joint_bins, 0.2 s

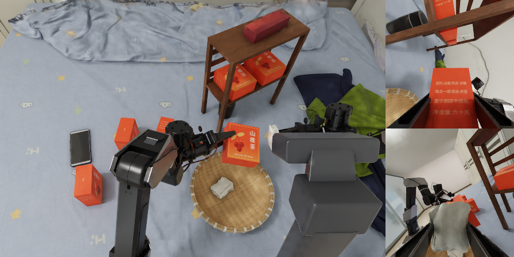R joints 15 105 -50 -42 68 -2, 360 -89 240, 6 99 -13, 87 -12 -48, 42. L joints -22 112 -40 -72 -45 -61, 382 49 212, 36 -93 -12, -12 -17 98, 49. Camera 0 194 876, 53 -4 -85, -4 -100 2

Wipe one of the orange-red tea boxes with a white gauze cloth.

130 130 128 123 126 132 0 128 128 128 128 129 93 17
